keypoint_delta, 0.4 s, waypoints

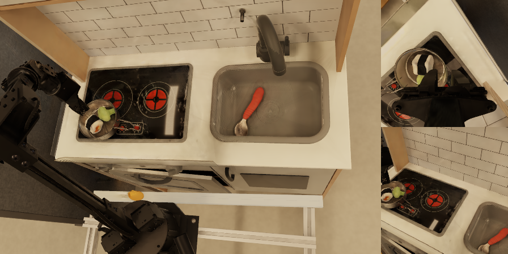R -446 639 304, 1 100 -2, -72 2 70, 22. Camera 767, -26 91 32, 96 27 0

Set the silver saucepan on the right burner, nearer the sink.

R502521503497499501504500495
